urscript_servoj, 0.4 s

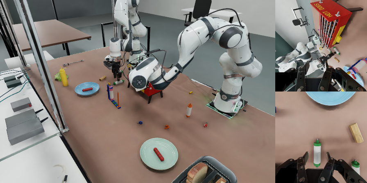R joints 23 14 9 -138 -9 153 45, 415 -260 55, 0 -2 -100, -9 -100 2, 58. L joints -7 33 -17 -94 -63 96 -118, 485 73 279, -52 -80 -30, 50 0 -87, 48. Camera 1126 908 806, -53 -65 -55, -78 63 0
servoj([0.4026, 0.2477, 0.1567, -2.4116, -0.1598, 2.6661, 0.7914]) # right
rq_move(78) # right
servoj([-0.1180, 0.5751, -0.2925, -1.6435, -1.0952, 1.6812, -2.0662]) # left
rq_move(109) # left

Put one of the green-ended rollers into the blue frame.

servoj([0.4146, 0.3286, 0.1383, -2.3823, -0.1892, 2.7188, 0.8254]) # right
rq_move(79) # right
rq_move(110) # left
